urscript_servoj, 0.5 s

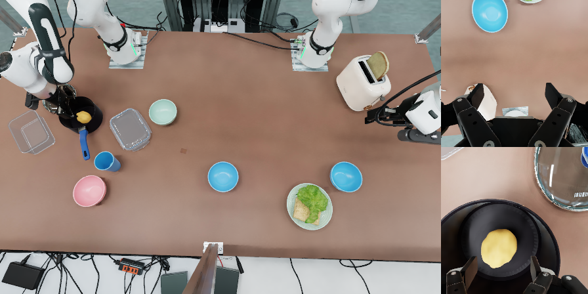R joints 77 9 -96 -152 22 148 44, 378 -669 91, -4 4 -100, -99 -14 3, 71. L joints 6 9 -4 -88 -3 88 5, 565 525 399, -17 -6 -98, -5 -100 7, 89. Camera 868 35 1036, -32 -1 -95, -2 100 0
servoj([1.3413, 0.1512, -1.6704, -2.6594, 0.3758, 2.5811, 0.7749]) # right
rq_move(50) # right
servoj([0.0983, 0.1640, -0.0614, -1.5444, -0.0561, 1.5363, 0.0901]) # left
rq_move(0) # left

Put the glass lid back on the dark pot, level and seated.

servoj([1.6014, 0.2676, -2.0959, -2.6961, 0.4250, 2.5144, 0.4164]) # right
rq_move(20) # right
